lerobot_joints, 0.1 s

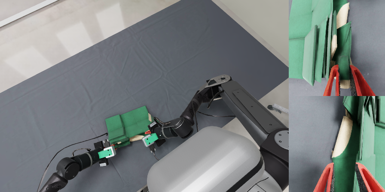R joints 3 152 -40 -64 -81 21, 278 -1 81, 30 50 -81, 95 -13 28, 26. L joints -12 124 -62 -1 42 61, 330 178 77, -5 -66 -75, -94 28 -18, 12. Camera 218 67 926, 27 -19 -94, -58 -82 0
{"right_j1.pos": 2.7, "right_j2.pos": 151.8, "right_j3.pos": -40.3, "right_j4.pos": -64.0, "right_j5.pos": -80.6, "right_j6.pos": 20.9, "right_grip.pos": 26, "left_j1.pos": -11.6, "left_j2.pos": 123.6, "left_j3.pos": -62.4, "left_j4.pos": -1.3, "left_j5.pos": 41.8, "left_j6.pos": 61.3, "left_grip.pos": 12}

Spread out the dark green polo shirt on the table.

{"right_j1.pos": -1.4, "right_j2.pos": 149.7, "right_j3.pos": -40.7, "right_j4.pos": -68.4, "right_j5.pos": -78.0, "right_j6.pos": 18.1, "right_grip.pos": 25, "left_j1.pos": -11.6, "left_j2.pos": 123.6, "left_j3.pos": -62.4, "left_j4.pos": -1.3, "left_j5.pos": 41.8, "left_j6.pos": 61.3, "left_grip.pos": 0}
